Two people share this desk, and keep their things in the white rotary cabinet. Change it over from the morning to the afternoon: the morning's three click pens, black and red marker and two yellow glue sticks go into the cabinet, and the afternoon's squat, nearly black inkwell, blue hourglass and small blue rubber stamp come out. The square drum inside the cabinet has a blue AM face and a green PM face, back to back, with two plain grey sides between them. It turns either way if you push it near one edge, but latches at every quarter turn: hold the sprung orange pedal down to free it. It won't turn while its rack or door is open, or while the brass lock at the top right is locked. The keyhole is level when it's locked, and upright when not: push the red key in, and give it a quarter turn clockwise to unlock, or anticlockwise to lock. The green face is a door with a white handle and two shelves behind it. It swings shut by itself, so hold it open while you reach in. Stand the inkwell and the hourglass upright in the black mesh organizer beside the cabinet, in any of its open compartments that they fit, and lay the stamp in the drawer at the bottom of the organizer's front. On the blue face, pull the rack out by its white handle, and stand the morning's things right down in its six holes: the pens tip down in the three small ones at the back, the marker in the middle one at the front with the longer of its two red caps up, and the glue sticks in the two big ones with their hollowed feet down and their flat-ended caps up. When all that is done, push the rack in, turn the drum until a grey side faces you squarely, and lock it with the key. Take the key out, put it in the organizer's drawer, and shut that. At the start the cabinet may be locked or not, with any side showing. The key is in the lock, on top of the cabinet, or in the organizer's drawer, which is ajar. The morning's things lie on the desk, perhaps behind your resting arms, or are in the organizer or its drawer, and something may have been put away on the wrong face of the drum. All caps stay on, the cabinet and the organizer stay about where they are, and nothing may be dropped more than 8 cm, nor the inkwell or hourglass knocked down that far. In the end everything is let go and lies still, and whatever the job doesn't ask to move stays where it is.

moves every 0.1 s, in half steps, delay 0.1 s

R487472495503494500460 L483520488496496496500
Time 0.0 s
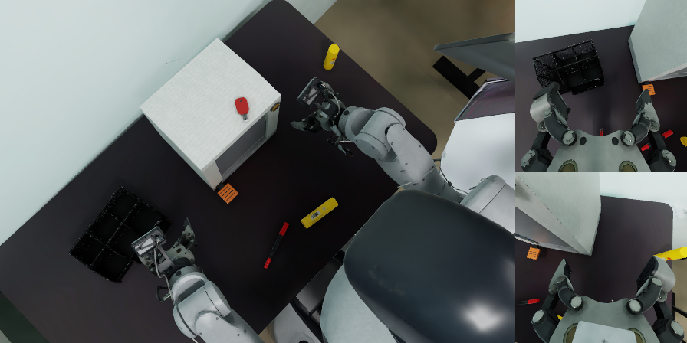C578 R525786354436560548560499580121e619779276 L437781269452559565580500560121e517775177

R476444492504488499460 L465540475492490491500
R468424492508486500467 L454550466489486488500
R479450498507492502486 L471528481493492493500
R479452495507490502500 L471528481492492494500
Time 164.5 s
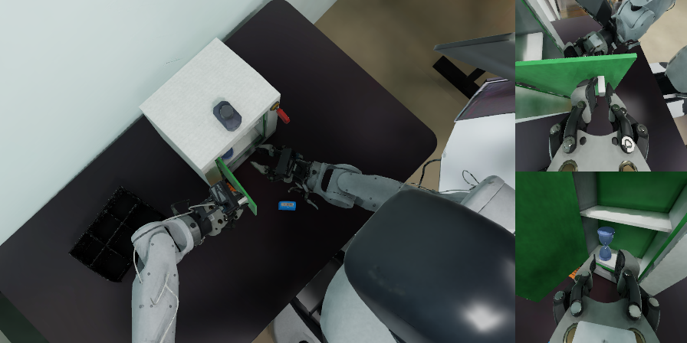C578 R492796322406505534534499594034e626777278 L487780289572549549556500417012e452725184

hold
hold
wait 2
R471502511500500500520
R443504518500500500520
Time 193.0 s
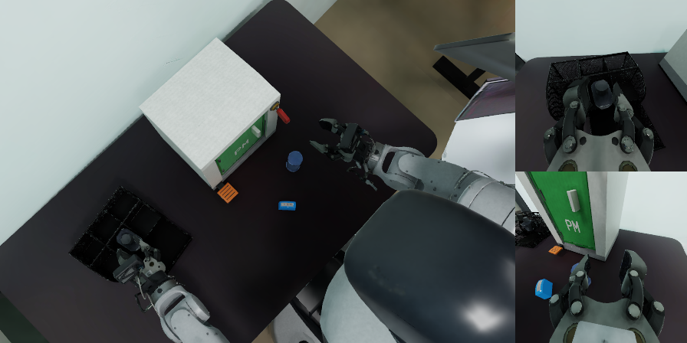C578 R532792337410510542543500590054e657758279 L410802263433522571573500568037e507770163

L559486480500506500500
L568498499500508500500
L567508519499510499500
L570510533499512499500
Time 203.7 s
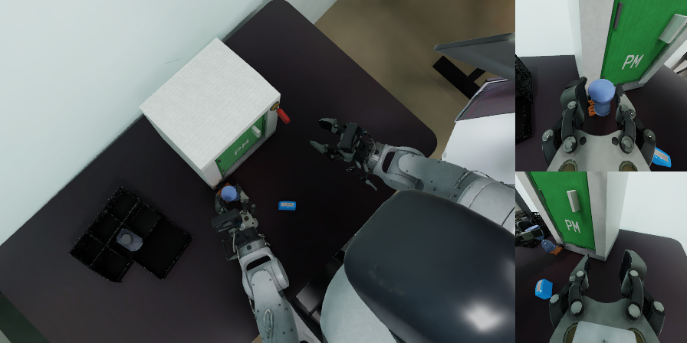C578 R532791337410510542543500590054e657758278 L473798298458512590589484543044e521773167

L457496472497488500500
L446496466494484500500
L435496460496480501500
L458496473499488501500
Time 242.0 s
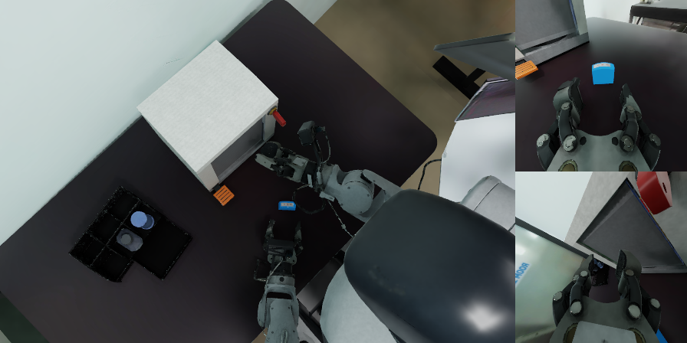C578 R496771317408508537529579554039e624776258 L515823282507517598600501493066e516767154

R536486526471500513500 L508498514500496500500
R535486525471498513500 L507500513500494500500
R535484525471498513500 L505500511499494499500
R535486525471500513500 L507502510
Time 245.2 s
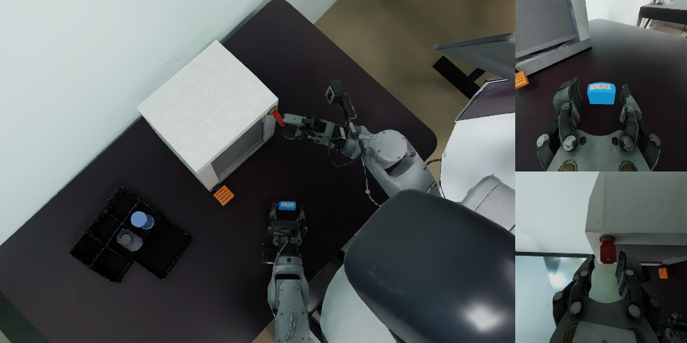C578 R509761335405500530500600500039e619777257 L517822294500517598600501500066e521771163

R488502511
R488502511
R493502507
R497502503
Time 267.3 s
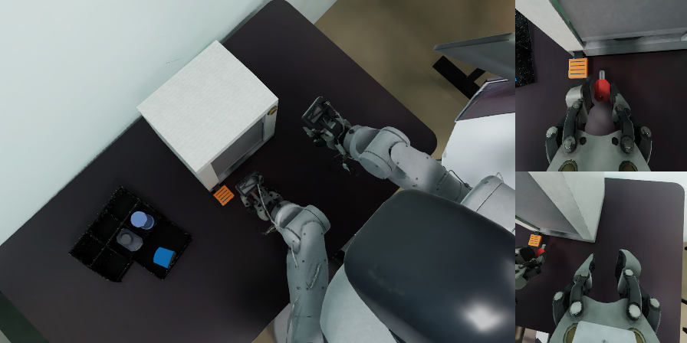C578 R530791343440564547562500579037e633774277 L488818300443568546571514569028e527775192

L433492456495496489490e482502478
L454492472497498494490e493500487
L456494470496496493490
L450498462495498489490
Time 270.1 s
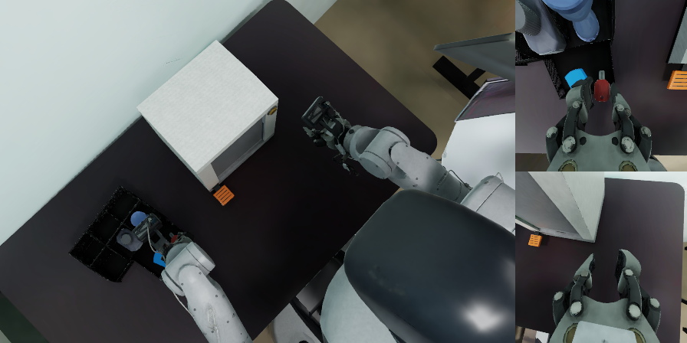C578 R530791343440564547562500579037e633774277 L439814266470591529569500572028e498772182

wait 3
L497518503
L496532504
L500538506
L504522504
L506520503e490496495
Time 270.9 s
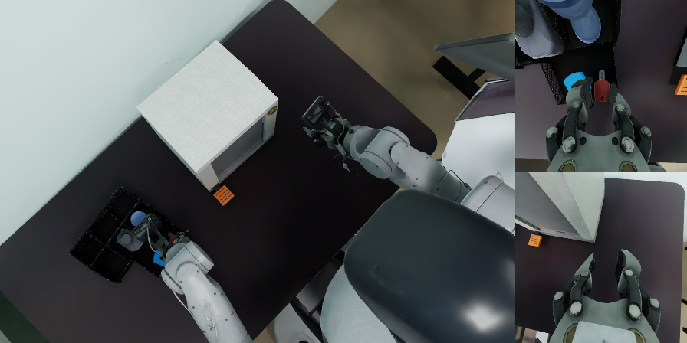C578 R530791343440564547562500579037e633774277 L438818266470591528569501572028e498772182

L503520503e487496495
L499520499
L499516501
L500510503
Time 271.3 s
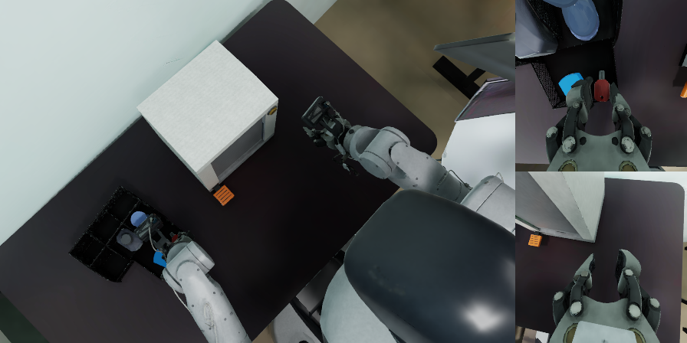C578 R530791343440564547562500579037e633774277 L438822267470591528569500572028e497772181

L503510503
L504512504e490496498
L504516504e489496497
L499512499
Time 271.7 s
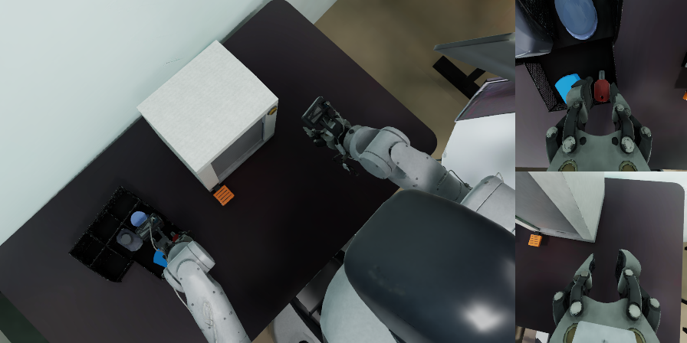C578 R530791343440564547562500579037e633774277 L438824267470591529569500572028e497771181

L500504500
hold
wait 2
L500502500497500500514
L500502500497500500509
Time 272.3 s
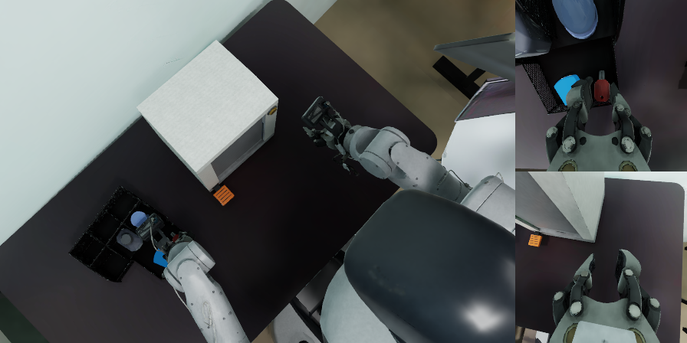C578 R530791343440564547562500579037e633774277 L438825267470591528569500572028e496771181

L500500500500498500507
hold
hold
hold
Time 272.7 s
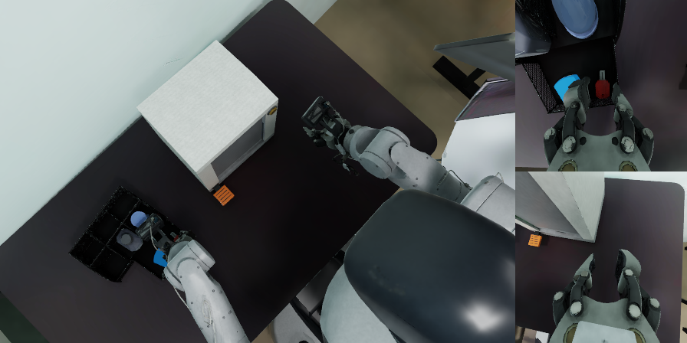C578 R530791343440564547562500579037e633774277 L438825267470591528569501572036e496771181

L501474499
L501446499
L503454489510498513500
L506474478518494522500
L527502458518494522500
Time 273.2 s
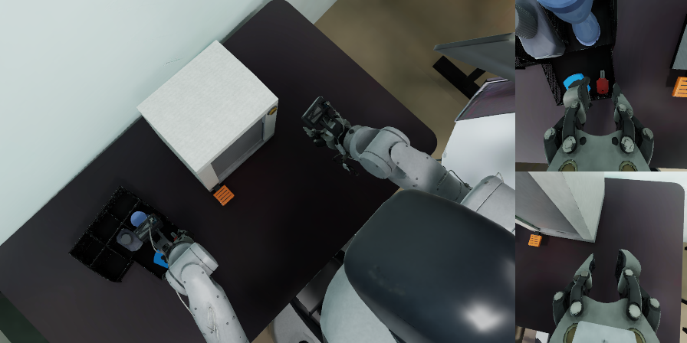C578 R530791343440564547562500579037e633774277 L438817266464588532568501574036e498771177

L525506457519492526500e567496414
L528510454519492526500e573488417
L531510454519494526500
L530514456521494525500
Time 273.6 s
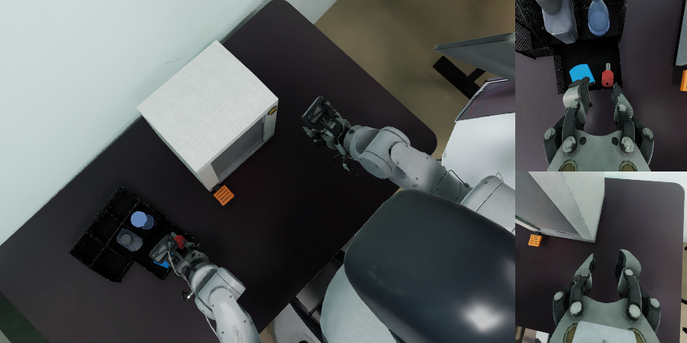C578 R530791343440564547562500579037e633774277 L442817259446573542563502577036e511770162

L527518458521492525500
L517528465518492522500
L509538475514494515500
L503534480511494512500
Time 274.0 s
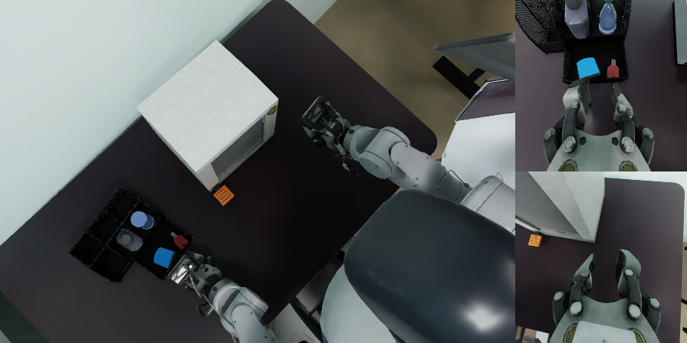C578 R530791343440564547562500579037e633774277 L445819253432554549559501581036e525767153

L502522487507496507500
L500518494504498504500
L493514498506498506500
L490516498506498506500
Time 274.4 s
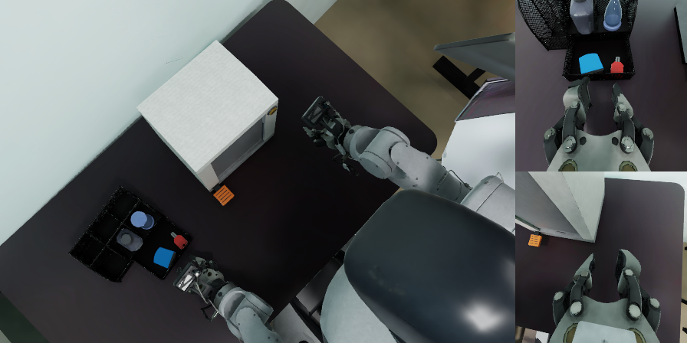C578 R530791343440564547562500579037e633774277 L445823251427547550557500582036e529767154

L489514500506498506500
L489512503507496507500
L493510501504498504500
L497506500
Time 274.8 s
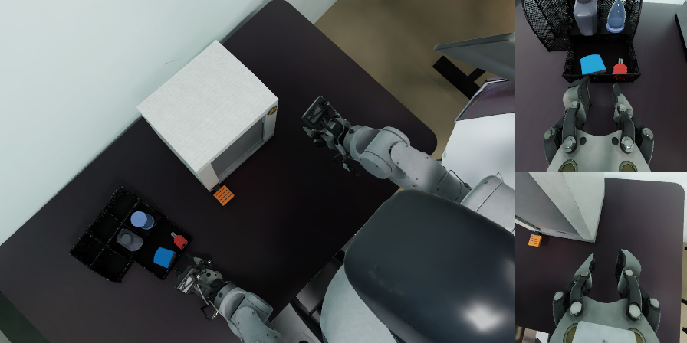C578 R530791343440564547562500579037e633774277 L443825251424541551556500583036e530768156

hold
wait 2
L491502505
L486502508
L484502509500500503500
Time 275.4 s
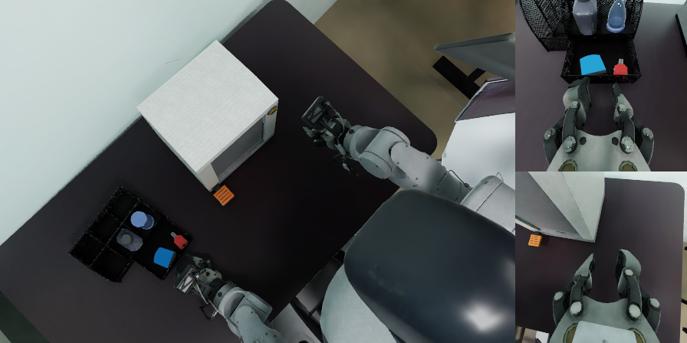C578 R529791343440564547562500579037e633774277 L443825251424540551556500583036e529768157

L486502508
L471502519
L460502530
L450498534
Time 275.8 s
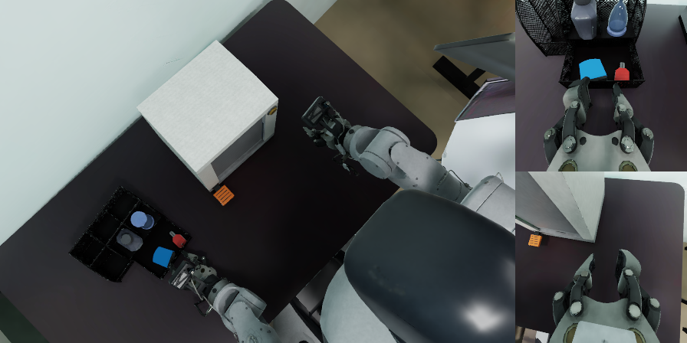C578 R529791343440564547562500579037e633774277 L438826255424540551556500583036e526770160

L450498534
L450498534
L454498533
L470498520
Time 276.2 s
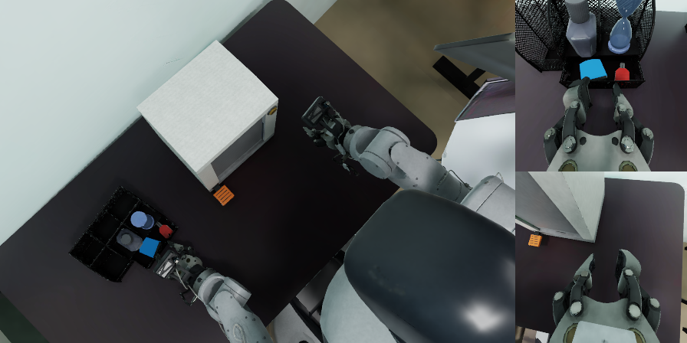C578 R529791343440564547562500579037e633774277 L428826261424540551556501583036e519773167

L475500518
L477504516
L477500516
L483500514
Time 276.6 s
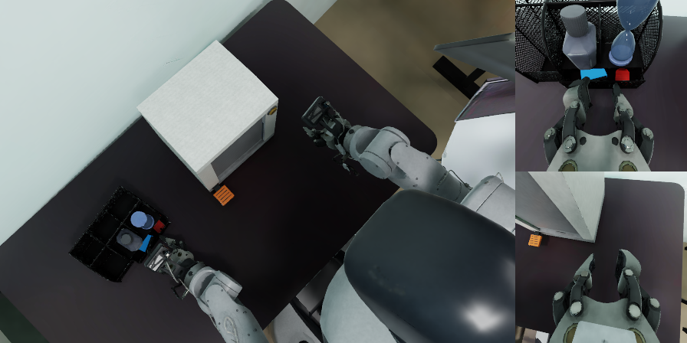C578 R529791343440564547562500579037e633774277 L423826264424539551556501583036e515774171

L487500510
L490502510
L490502510
L493502507
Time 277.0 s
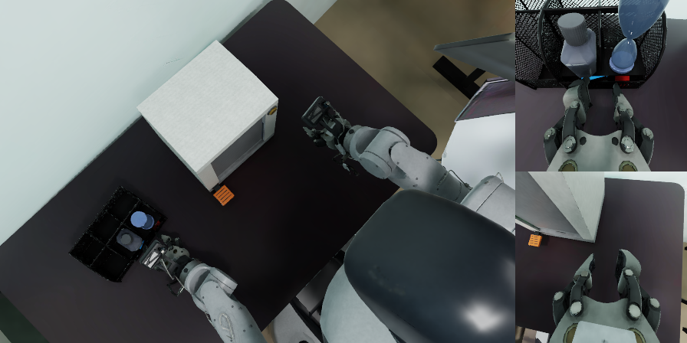C578 R529791343440564547562500579037e633774277 L420826266424539551556501583036e513774173

L493500507
L491502508
L494500506
hold
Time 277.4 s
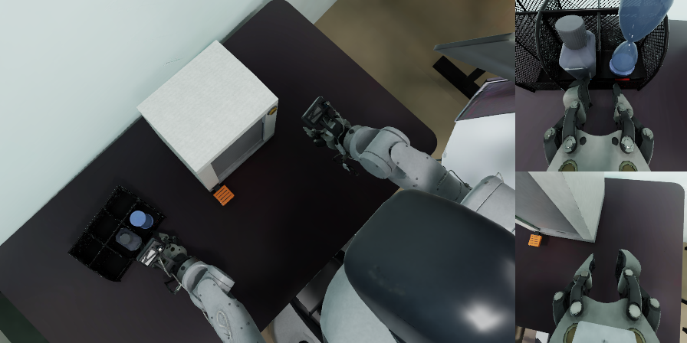C578 R529791343440564547562500579037e633774277 L418826268424539551556501583036e511774175

hold
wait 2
L524498485
L549494467
L545500469
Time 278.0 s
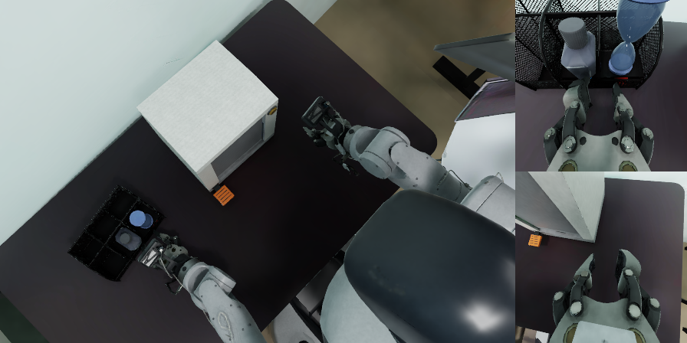C578 R529791343440564547562500579037e633774277 L421825266424539551556500583036e513774173

L538476473499500499500
L539446474
L535448478
L526466481
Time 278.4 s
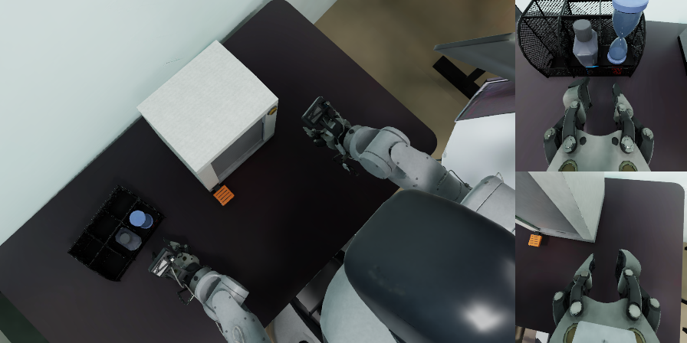C578 R529791343440564547562500579037e633774277 L428818261424540551555499583036e519772165

L523470481
L525464482
L514478489
L506494494
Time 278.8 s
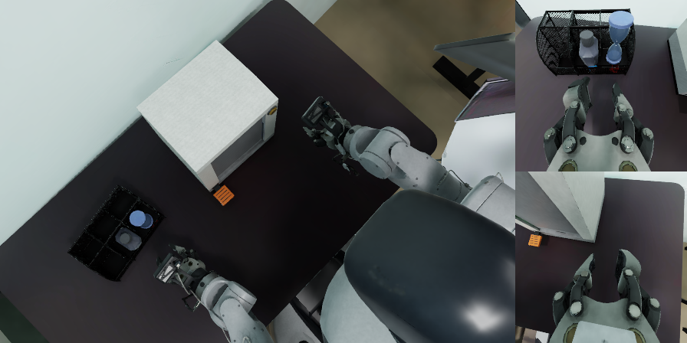C578 R529791343440564547562500579037e633774277 L433811258424540551556499583036e522770159

L502502496
hold
hold
hold
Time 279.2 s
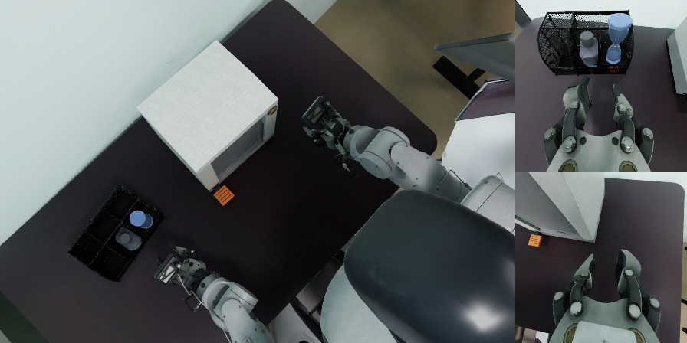C578 R529791343440564547562500579037e633774277 L433811258424540551556499583036e523770159

hold
hold
hold
hold
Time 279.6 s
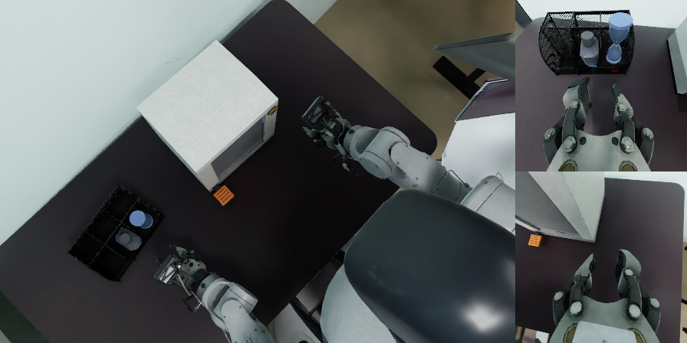C578 R529791343440564547562500579037e633774277 L433811257424540551556500583036e522770159

hold
hold
hold
hold
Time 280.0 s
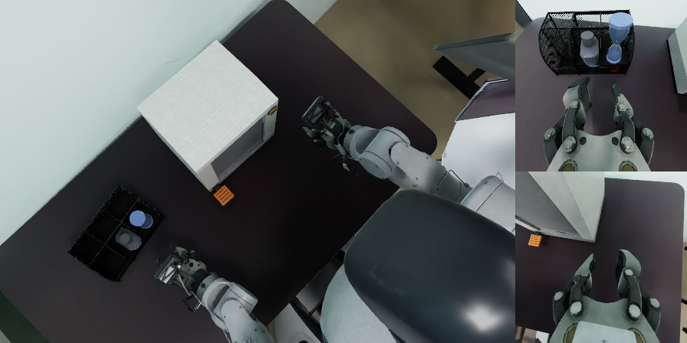C578 R529791343440564547562500579037e633774277 L433811257424540551556500583036e522770159

hold
hold
hold
hold
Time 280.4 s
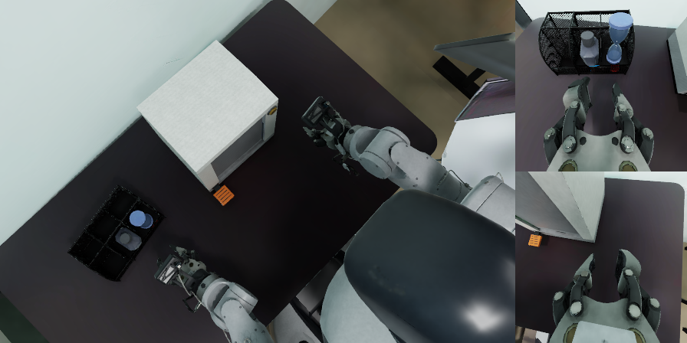C578 R529791343440564547562500579037e633774277 L433811257424540551556500583036e522770159

done
